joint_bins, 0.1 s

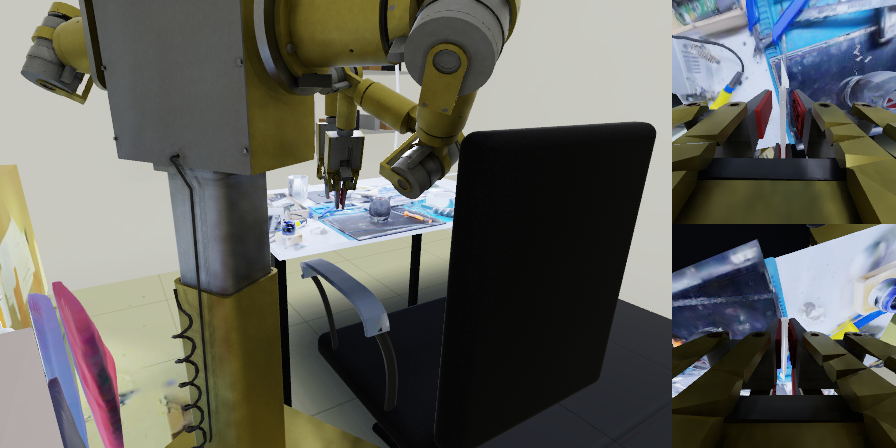R joints -51 109 -158 87 22 -101 35, 446 10 94, 22 20 -96, -69 73 -1, 6. L joints -148 -115 147 -50 -36 101 -103, 507 67 101, 0 2 -100, 68 -74 -1, 23. Camera -509 -525 384, 83 47 -31, 50 -87 0

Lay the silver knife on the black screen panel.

128 127 129 126 128 130 126 0 136 138 130 95 128 144 120 74
